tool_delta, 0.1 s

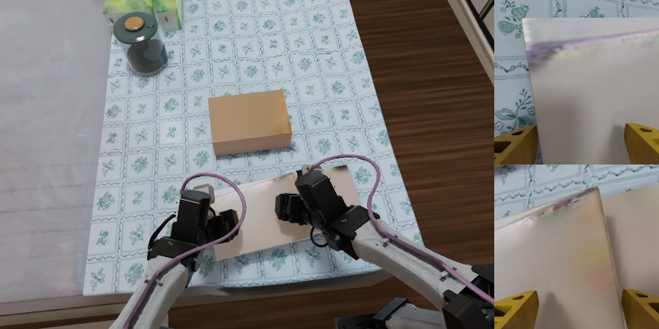R 96 802 295, -31 80 51, 95 30 9, 59. L -87 809 253, 25 82 52, 94 -34 9, 59. Camera 874, -2 89 45, 100 2 0

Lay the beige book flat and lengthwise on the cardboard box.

R507472486517500497499 L517530492490505501499
